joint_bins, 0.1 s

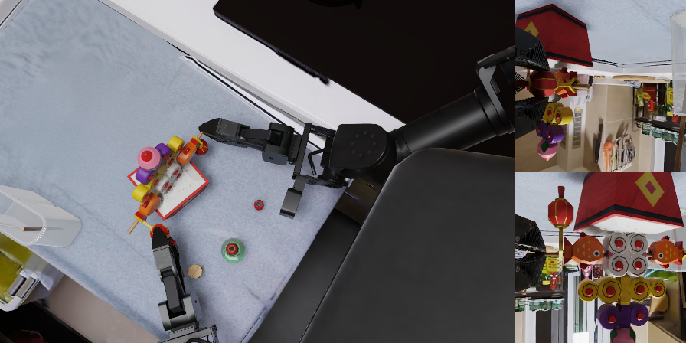R joints 4 -39 55 -94 53 28 -38, 406 -145 123, 95 33 -3, 3 1 100, 3. L joints 19 21 -17 -88 92 19 -32, 360 57 120, 77 -64 0, 1 1 100, 29. Camera 176 27 926, 12 -19 -97, -84 -55 0

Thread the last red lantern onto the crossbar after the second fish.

128 128 128 128 128 128 128 0 127 130 125 128 131 125 128 0
